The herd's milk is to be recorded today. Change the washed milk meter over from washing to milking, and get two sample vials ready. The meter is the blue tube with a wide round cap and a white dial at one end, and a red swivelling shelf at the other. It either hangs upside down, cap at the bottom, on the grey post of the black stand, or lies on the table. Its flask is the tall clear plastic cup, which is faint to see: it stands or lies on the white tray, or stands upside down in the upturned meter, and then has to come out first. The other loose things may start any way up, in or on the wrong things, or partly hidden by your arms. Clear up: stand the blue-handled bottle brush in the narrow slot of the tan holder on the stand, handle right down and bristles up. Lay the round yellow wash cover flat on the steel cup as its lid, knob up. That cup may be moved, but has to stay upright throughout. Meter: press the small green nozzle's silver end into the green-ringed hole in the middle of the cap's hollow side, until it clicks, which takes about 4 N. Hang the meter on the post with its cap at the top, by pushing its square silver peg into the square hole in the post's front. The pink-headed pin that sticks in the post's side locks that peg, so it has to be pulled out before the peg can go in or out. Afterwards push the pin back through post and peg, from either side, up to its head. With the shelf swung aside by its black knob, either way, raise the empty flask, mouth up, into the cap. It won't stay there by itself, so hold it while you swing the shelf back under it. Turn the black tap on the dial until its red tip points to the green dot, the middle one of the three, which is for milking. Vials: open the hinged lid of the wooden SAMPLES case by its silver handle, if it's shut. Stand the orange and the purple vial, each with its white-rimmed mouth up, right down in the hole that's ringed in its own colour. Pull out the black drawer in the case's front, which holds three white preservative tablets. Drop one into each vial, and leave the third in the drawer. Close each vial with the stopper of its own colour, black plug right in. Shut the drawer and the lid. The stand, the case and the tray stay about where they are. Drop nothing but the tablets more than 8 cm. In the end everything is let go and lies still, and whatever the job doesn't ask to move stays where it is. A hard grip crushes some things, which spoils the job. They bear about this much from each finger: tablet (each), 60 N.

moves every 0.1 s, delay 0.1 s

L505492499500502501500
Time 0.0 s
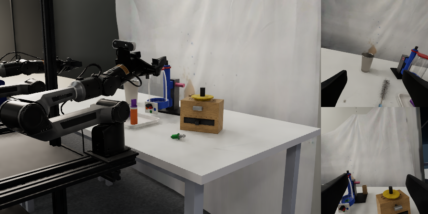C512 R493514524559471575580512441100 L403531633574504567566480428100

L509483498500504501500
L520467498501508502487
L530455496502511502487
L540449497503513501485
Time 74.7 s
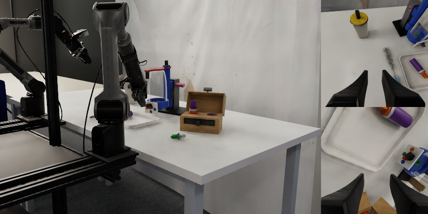C512 R484563578525587542507455589044 L417527637552575541559502419025

R498496504
R498497503
R498497502
R498497502
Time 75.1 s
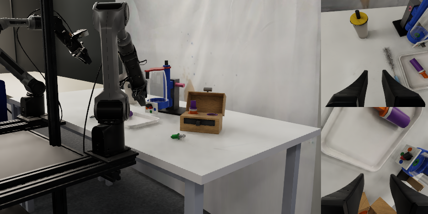C512 R484563579524587543506454589044 L417527637552575541559502419025

R499498502
R499498502
R499497502
R499498502
R499498501
R499498501
R499498501
R499498501
R499498501
R499498501
R496499503499496498500
R487502510495487493500
R476507518490474486500
R465514522484463479500
R457518524481455474500
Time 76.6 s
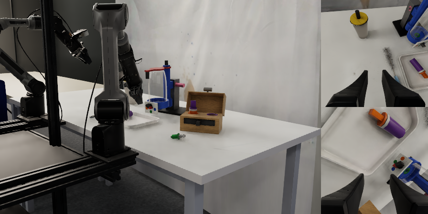C512 R478562585524586544486458590044 L417527637552575541559502419025

R454519523480453471500
R455519520482455472500
R462517514485462475500
R475513507489474482500
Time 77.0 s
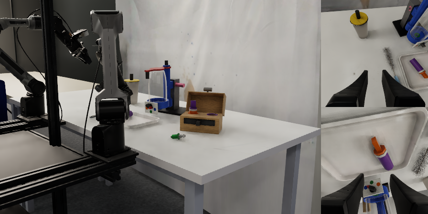C512 R462567594526587542433485573044 L417527637552575541559502419025

R490508502493487489500
R499505498495495494500
R504504497497499497500
R504504497497500497500
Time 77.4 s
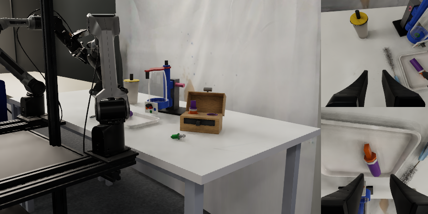C512 R456569596527587542421496561044 L417527637552575541559502419025

R504505497497500498500
R505505497497500498500
R505505497497500498500
R504505496497500498500
R503505496497500498500
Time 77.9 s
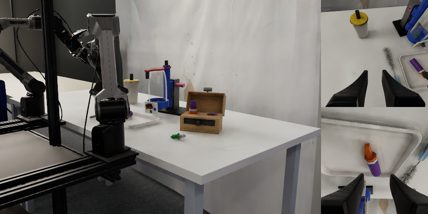C512 R456569597528587542420496560044 L417527637552575541559502419025

R503505497497500498500
R504505497497501498500
R504505496497501498500
R504505496497501498500
R504505496
R504505496
R504505497
R504505497
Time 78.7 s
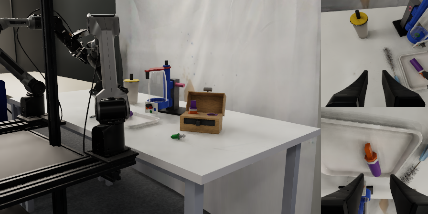C512 R456569596528587541420497560044 L417527637552575541559502419025

R504504497
R503502498
R502502498
R502502498
R502503498
R503503498
R503503498
R503503498
R502503498
R502503498
R502502498
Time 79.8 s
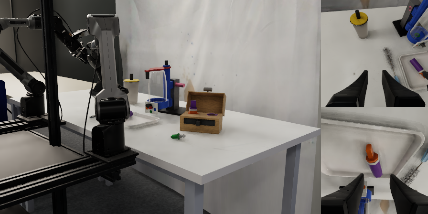C512 R456569596529587540421498561044 L417527637552575541559502419025

R501501498
hold
hold
hold
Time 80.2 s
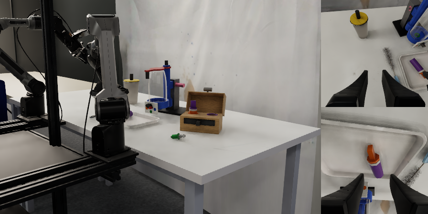C512 R457570596529587539421499561044 L417527637552575541559502419025

R502504501500499500507
R503507502500500500507
R505513505
R508518507
R509520508
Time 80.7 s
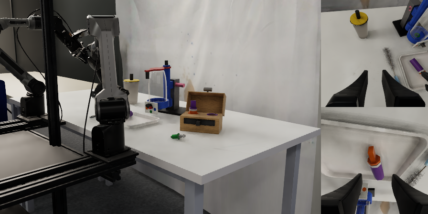C512 R457572596530587539420501560051 L417527637552575541559502419025

R509520509
R506514506
R505512505
R505511505
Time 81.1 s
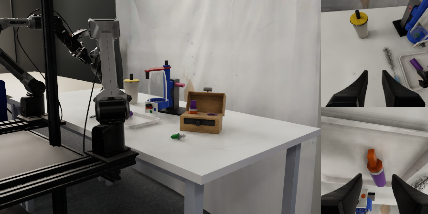C512 R460578598530587539420501560051 L417527637552575541559502419025

R505511505
R504508504
R504506504
R504506505
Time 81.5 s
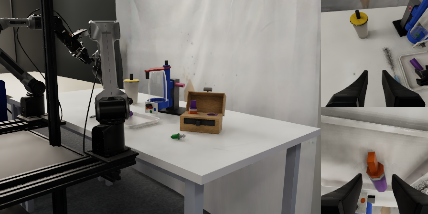C512 R461581599530587538420501560051 L417527637552575541559502419025

R504507506
R504508506
R503505506
R502502505
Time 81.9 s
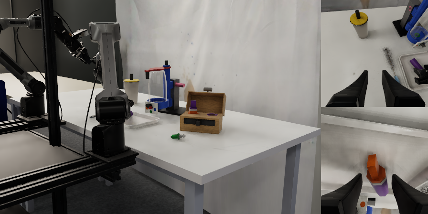C512 R462583600530588538420502560051 L417527637552575541559502419025

R501500504
R501499503
R501499503
R501499503
R501499503
R501499503
R501499503
R501499503
R501499503
R500499502
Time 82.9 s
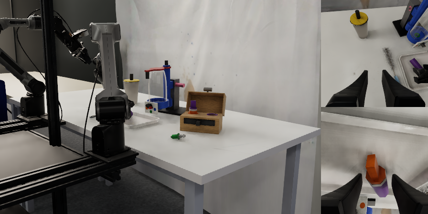C512 R462584600530587538420501561051 L417527637552575541559502419025

hold
hold
R500500500501500499460
R500500500501500499460
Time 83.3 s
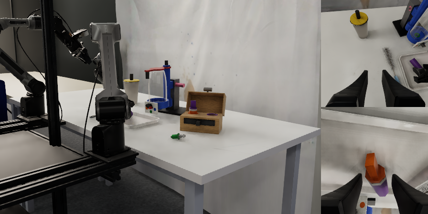C512 R462584601530587539421500561043 L417527637552575541559502419025

R500500500500500500464
R499502499499500500473
R498502498499499500473
R498501498500500500473
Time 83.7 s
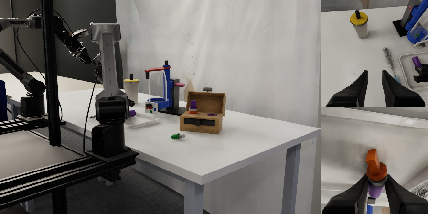C512 R462583601531587540421500561028 L417527637552575541559502419025

R499501498
R499501498
R498501498
R498502498
R498501498
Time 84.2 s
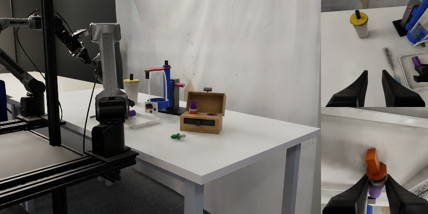C512 R462583602531586540421500561028 L417527637552575541559502419025

R498501498
R498502498
R498502498
R498502498
R499502497
R498501498
R498502498
R499501498
R500501498500499499490
R500500499501499498490
R501499501503500496490
R503498502505500495490
R503494502504500496490
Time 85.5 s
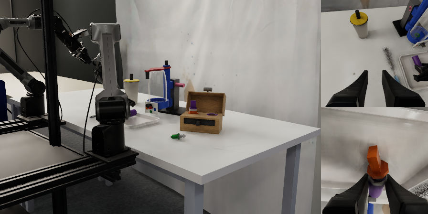C512 R464583602533585542421500562028 L417527637552575541559502419025

R502490502502499498490
R501483501499499500490
R500477502498499502490
R499480502
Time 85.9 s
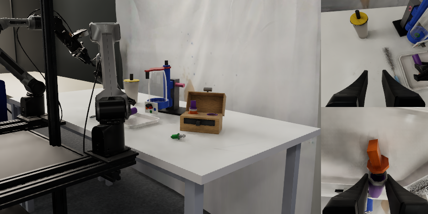C512 R464580603534583544420501560028 L417527637552575541559502419025

R502487499
R503494498
R502496498
R502495498
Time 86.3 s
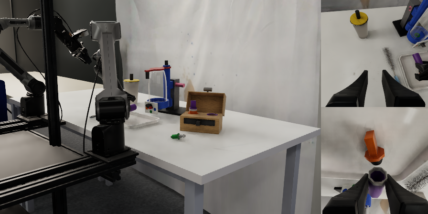C512 R463578604532584544420500560028 L417527637552575541559502419025

R502495498
R502495498
R502495498
R502495498
R501496499
R501498499
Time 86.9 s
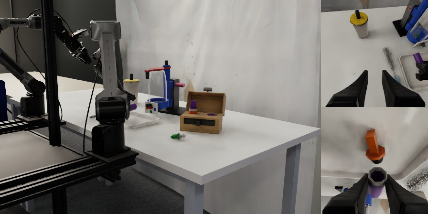C512 R464577604533584543420500561028 L417527637552575541559502419025

hold
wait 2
R500495500
R499491499501501502490
R497484498504503506490
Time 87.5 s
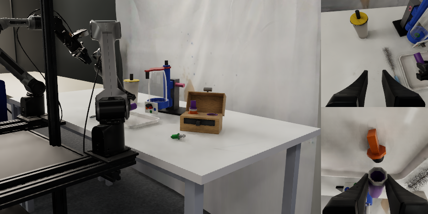C512 R464576603533584543421500561028 L417527637552575541559502419025

R494480496506506509490
R493480493508508513490
R493482491509510515490
R494484491511512517490
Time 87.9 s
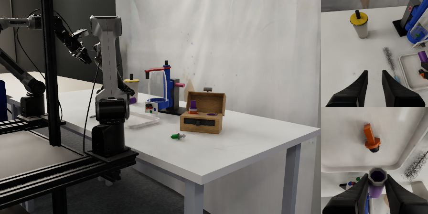C512 R463568602528584547425489566028 L417527637552575541559502419025

R495483492511513518490
R498483493511513518490
R500483494511513517490
R502484494511514517490
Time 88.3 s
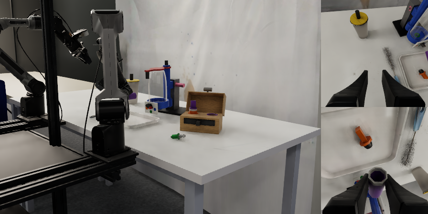C512 R462562599521582553440468573028 L417527637552575541559502419025

R504484495511514517490
R506484495511514517490
R508484495511514517490
R511484495511515516490
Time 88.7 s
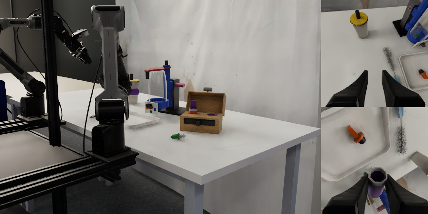C512 R465556597517578560459451576028 L417527637552575541559502419025

R512484495511515516490
R515485495511516516490
R516485495511516516490
R518486495511516516490
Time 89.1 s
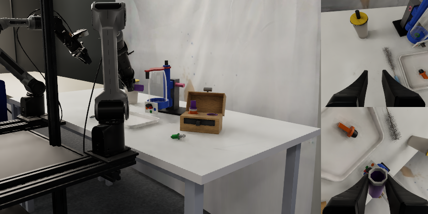C512 R470550594516574566481437575028 L417527637552575541559502419025

R520486495511516515490
R522486495511516515490
R523486494511516515490
R524487494511516515490
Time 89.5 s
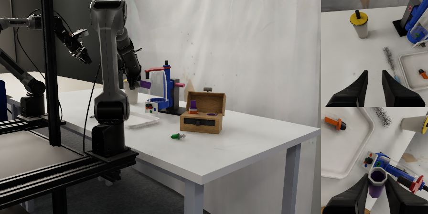C512 R478545592519568570505428569028 L417527637552575541559502419025

R525487493511517514490
R526488492511517514490
R527488491512517514490
R529489491512516513490
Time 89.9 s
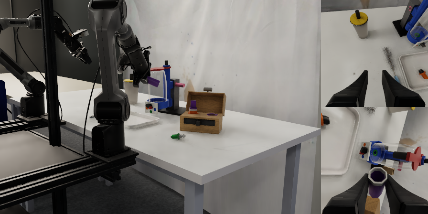C512 R488541588525564573529423557028 L417527637552575541559502419025

R529489490512517513490
R529490490512517513490
R529490489513517513490
R530491488513516512490
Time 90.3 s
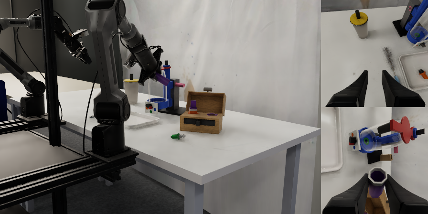C512 R499538584532559574550423540028 L417527637552575541559502419025

R530491487513516511490
R529492487513515511490
R529493486513516512490
R528494486514516512490
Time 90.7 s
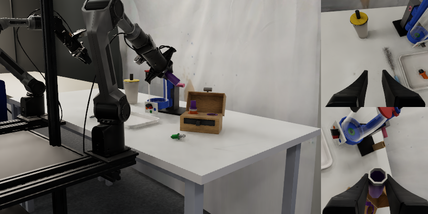C512 R510536578540554574564425519028 L417527637552575541559502419025

R528495486514516512490
R527496487515515512490
R527497487516515512490
R527498487516514512490
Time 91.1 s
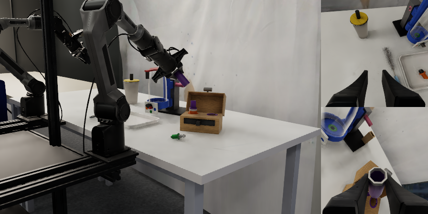C512 R519535572548549572574433496028 L417527637552575541559502419025

R527500488516514513490
R527503490516513513490
R526507491515512513490
R526511492515511513490
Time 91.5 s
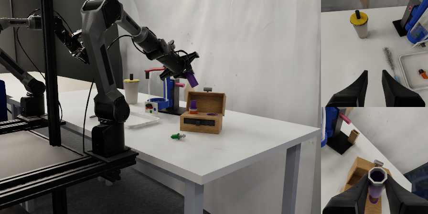C512 R529534567556544571579446471028 L417527637552575541559502419025

R526513493516511513490
R526516494516511513490
R526517495516510514490
R527521496517510515490
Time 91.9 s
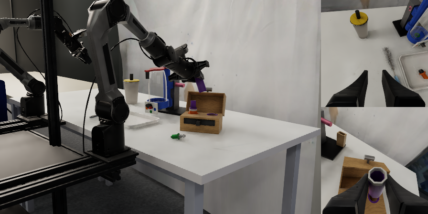C512 R538538564560541569580463453028 L417527637552575541559502419025

R527523497517509514490
R517516500512505509490
R513516500510504507490
R511516501509503507490
